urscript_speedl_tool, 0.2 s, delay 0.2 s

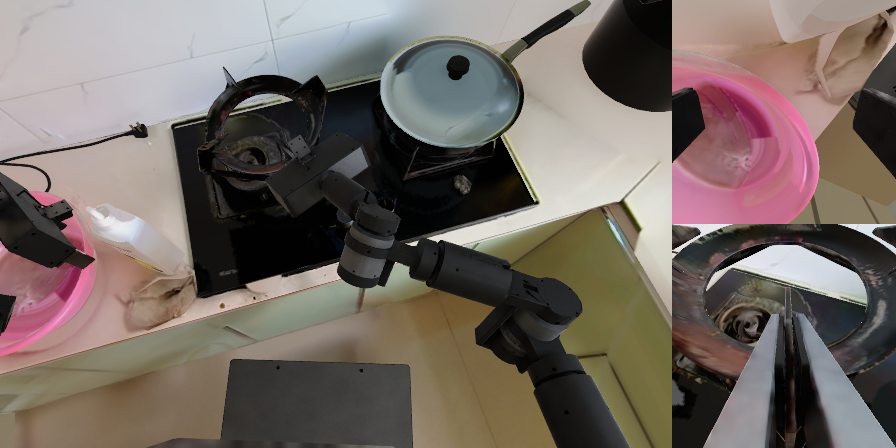R -99 643 406, -48 54 69, 80 -3 59, 3. L -482 647 226, 1 100 -2, 72 -3 -69, 86. Camera 832, -2 93 37, 100 2 0

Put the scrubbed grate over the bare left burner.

speedl(in_tool([-0.029, -0.043, 0.028, 0.07, 0.00, 0.00]), a=5) # right
rq_move(255) # right
speedl(in_tool([0.000, 0.000, 0.000, 0.00, 0.00, 0.00]), a=5) # left
rq_move(0) # left
